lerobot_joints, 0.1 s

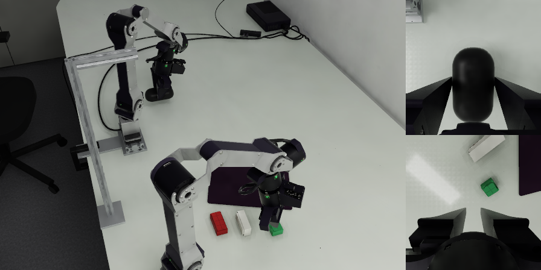R joints 18 88 54 -47 10 58, 277 -230 107, 20 -12 -97, 64 77 4, 23. L joints 41 93 51 -59 -9 41, 136 448 65, -26 -1 -97, 1 100 -2, 59. Camera -88 -726 955, 24 69 -68, 95 -32 0
{"right_j1.pos": 18.2, "right_j2.pos": 87.6, "right_j3.pos": 53.7, "right_j4.pos": -47.0, "right_j5.pos": 10.0, "right_j6.pos": 58.1, "right_grip.pos": 27, "left_j1.pos": 40.8, "left_j2.pos": 93.2, "left_j3.pos": 50.6, "left_j4.pos": -59.3, "left_j5.pos": -9.1, "left_j6.pos": 41.0, "left_grip.pos": 67}

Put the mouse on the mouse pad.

{"right_j1.pos": 18.2, "right_j2.pos": 87.6, "right_j3.pos": 53.7, "right_j4.pos": -47.0, "right_j5.pos": 10.0, "right_j6.pos": 58.1, "right_grip.pos": 27, "left_j1.pos": 29.5, "left_j2.pos": 89.7, "left_j3.pos": 47.0, "left_j4.pos": -59.0, "left_j5.pos": -8.9, "left_j6.pos": 39.7, "left_grip.pos": 21}
